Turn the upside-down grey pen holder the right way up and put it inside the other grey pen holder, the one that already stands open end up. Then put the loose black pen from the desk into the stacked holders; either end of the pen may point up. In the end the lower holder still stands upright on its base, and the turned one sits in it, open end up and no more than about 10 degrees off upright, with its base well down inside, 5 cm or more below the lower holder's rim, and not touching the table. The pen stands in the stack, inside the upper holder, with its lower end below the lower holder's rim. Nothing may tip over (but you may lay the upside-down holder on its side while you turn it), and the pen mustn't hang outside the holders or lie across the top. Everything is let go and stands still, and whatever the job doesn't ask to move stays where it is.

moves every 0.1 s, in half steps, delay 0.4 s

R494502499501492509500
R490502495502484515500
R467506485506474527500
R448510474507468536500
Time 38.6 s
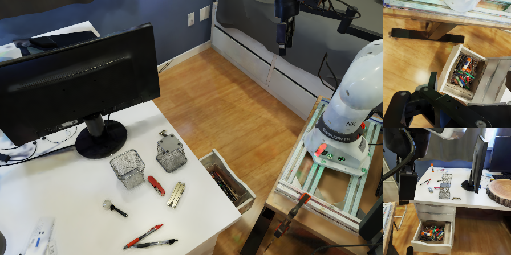C551 R581639442515593465452476415088e648544381

R428514461506466539500
R417516451506468539500
R420516454504472533500
R419518452503474531500
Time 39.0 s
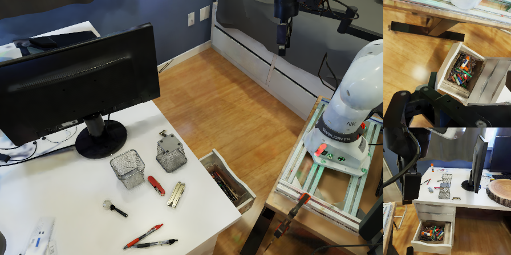C551 R578640442513594467460475412088e649544381

R418520453502476529500
R412520452504476528500
R436514463502482522500
R434516464503482519500
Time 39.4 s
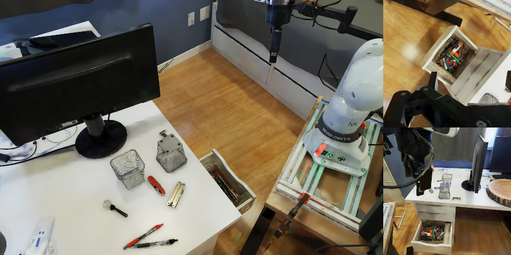C551 R567643436503596471478473406088e654546381

R428520465503482519500
R415524460502480522500
R435520468501484516500
R434524467501484516500
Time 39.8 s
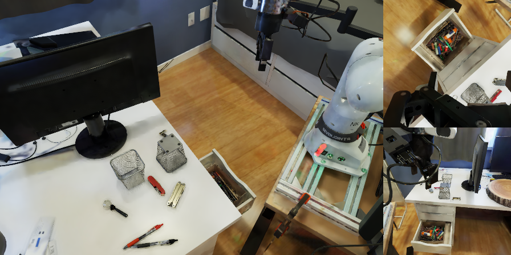C551 R557646430495596473491472404088e655546384

R426526466502484518500
R416530461503482519500
R435524468502484515500
R434528467502484515500
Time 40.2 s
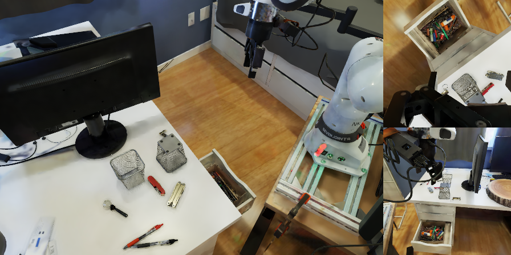C551 R547649425489596473501473404088e653545388

R427528468501484516500
R417532463503482519500
R437526472501486513500
R434530471502484515500
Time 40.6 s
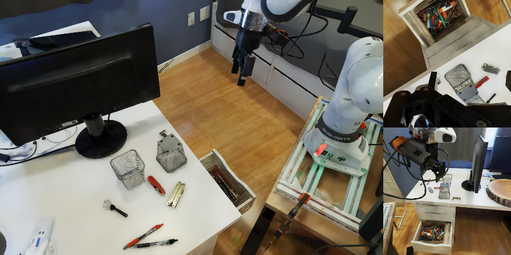C551 R537652420484595474510475404088e648543392

R427532471502484518500
R414534465503482519500
R432528475501486513500
R429532479501484513500
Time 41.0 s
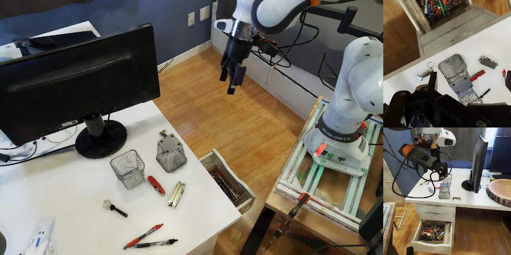C551 R529656415479594474517477404088e642541395

R423536480504482517500
R413542475503480519500
R432534482502486515500
R432542482504484514500
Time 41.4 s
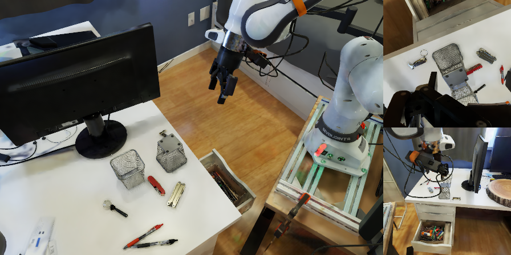C551 R519661409474593473527480406088e632539398

R427546483505482518500
R419552478507480522500
R435544487506484517500
R436552489508484516500
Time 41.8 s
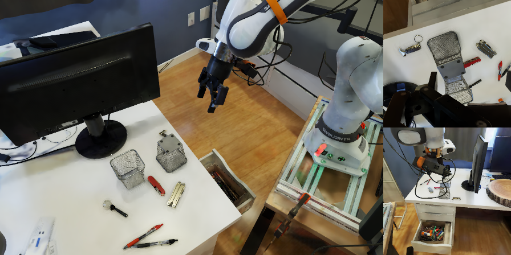C551 R510667404469590471536482408088e620539399

R435554492507482519500
R435554492507482519500
R442554494509484518500
R449550495508484516500
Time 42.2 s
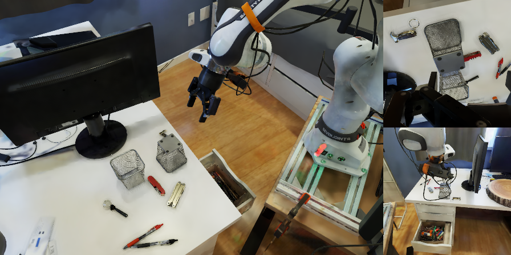C551 R502673399464588468544486411088e608540398

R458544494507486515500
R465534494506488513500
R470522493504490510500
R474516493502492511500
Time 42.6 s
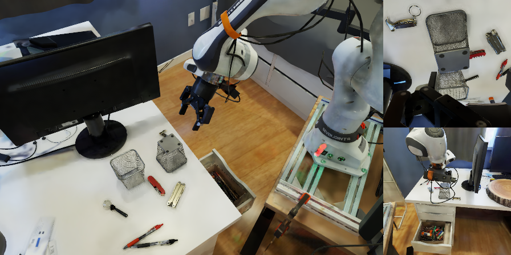C551 R496681397460585467552491415088e596543395

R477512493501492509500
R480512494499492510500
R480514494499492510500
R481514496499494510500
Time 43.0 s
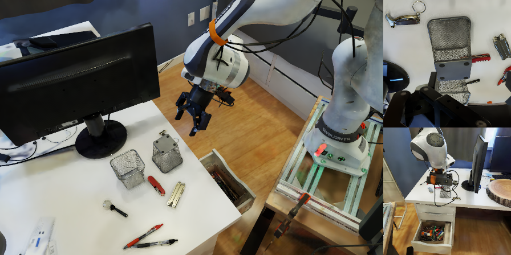C551 R493687397458584467556496417088e589546393

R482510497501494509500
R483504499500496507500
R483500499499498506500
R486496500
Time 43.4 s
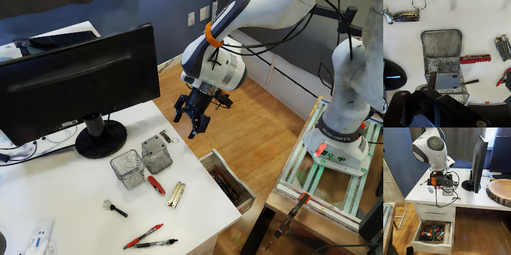C551 R492689396457584466558498419088e587547392

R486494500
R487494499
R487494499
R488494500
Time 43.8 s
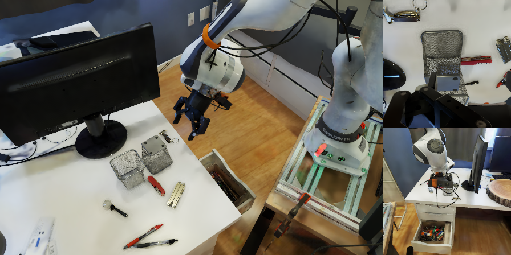C551 R491691395456583466560499420088e585548392

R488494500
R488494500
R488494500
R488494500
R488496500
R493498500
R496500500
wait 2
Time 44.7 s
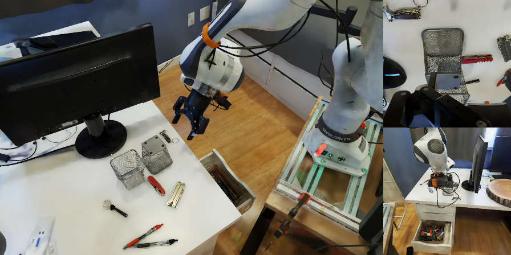C551 R491690395455582466560499420088e584548392

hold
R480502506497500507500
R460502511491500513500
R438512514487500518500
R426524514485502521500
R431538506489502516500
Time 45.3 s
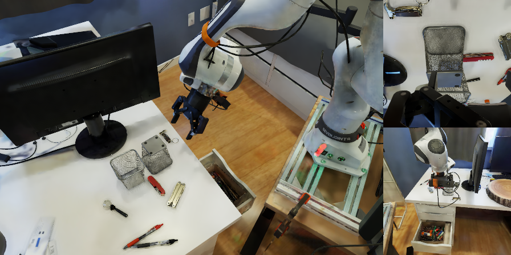C551 R490690395454582465560499420088e584548392

R440546498491502513500
R446556482497500507500
R452558474
R459552474
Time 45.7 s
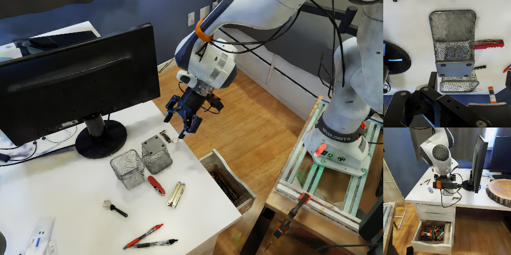C551 R482690396446574460559499419088e579551393

R466546477
R469538482
R476530485
R480524487
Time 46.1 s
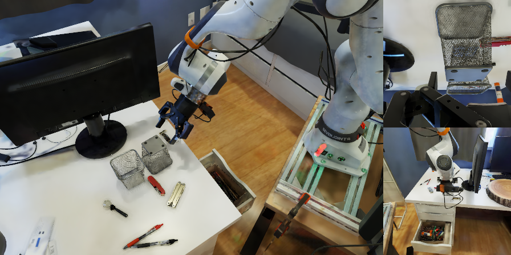C551 R474697394443570458559500419088e571557393

R484520486
R487518487
R488518489
R490518488
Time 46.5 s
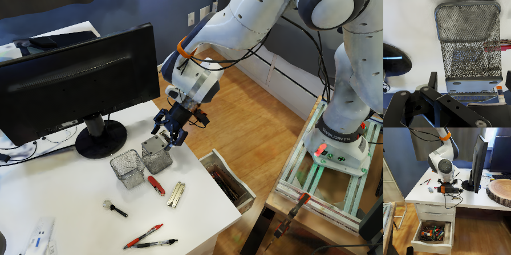C551 R470702392443570458559500419088e566561391

R491516489
R494512490
R497508492
R500504493
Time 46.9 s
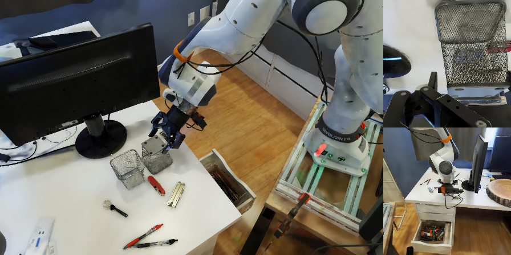C551 R468704391442570458559500419088e563564391

R501502494
R504502495
R502502496
R504502500
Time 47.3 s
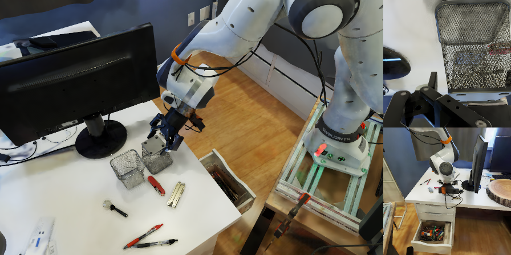C551 R466706390442570458559500419088e562565391

R504502500
R503502501
R503502501
R503502501
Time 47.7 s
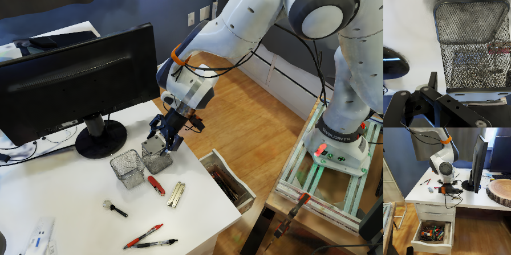C551 R466706389443570457559500419088e562565390

R503502501
R503502501
R503502501
R504502502
R503502505
R503502505
R503502505
R503500505
R502500503
R502500503
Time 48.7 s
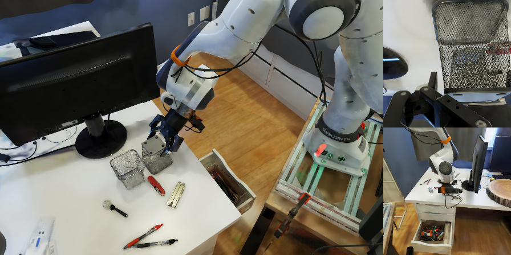C551 R466706389443570458560500420088e562565390

R502500503500500500460
R502500503500500500460
R502500503500500500460
R502498503500500500460
R502498503500500500460
R502498503500500500460
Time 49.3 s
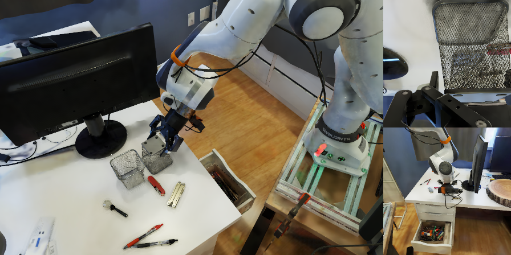C551 R466706389443570458559500420081e562565390

R508478502507498493490
R514456500515496486490
R523440488527494476490
R529428474533492470490
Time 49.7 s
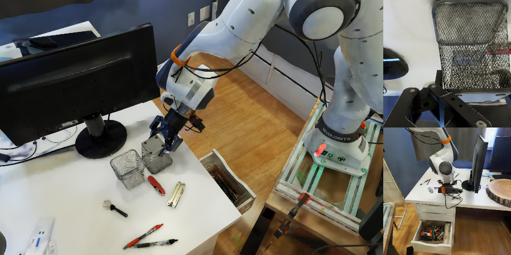C551 R466706389443570458559500420075e562565389

R536426456536492467490
R545430448538492466490
R557444445538494466490
R564454445540494465490
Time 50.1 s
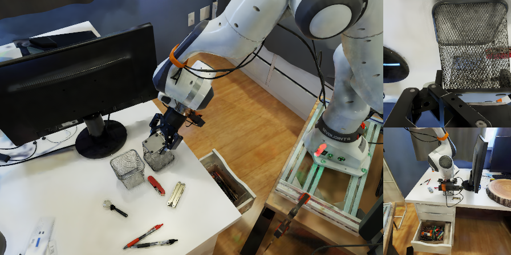C551 R468704390450578463562503422075e564563387

R572466442540496465490
R576472440540496465490
R580480432540496465490
R580488432540496465490
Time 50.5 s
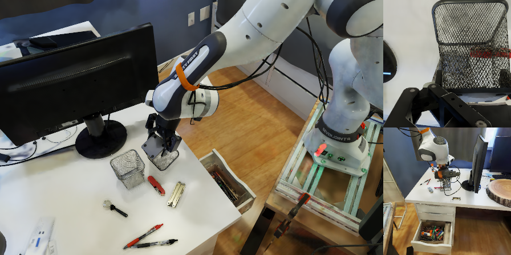C551 R471696381466591478569508428075e572558379

R578496436541496464490
R571504440541498464490
R542504466533500474490
R533512470535500477490
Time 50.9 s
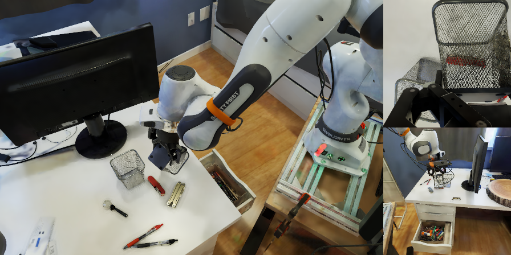C551 R478692372481598495574511433075e579555369

R534518471540498474490
R527514483535500480490
R527520471538498478490
R532526465543496475490
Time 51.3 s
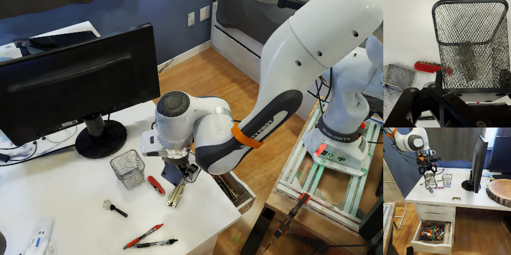C551 R490692358498599512579509440075e585556359

R523520476535498480490
R523528469538498478490
R527536468542496476490
R531544466548494472490
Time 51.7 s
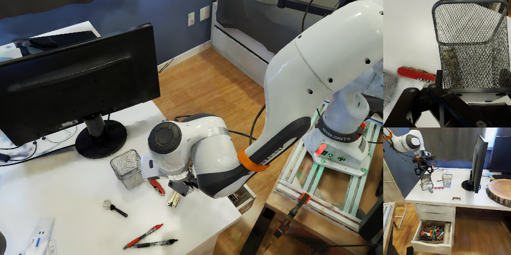C551 R496695351509596527583507444075e585561351

R528552463550492470490
R519556471549494473490
R510556482549494476490
R496538498537498484490
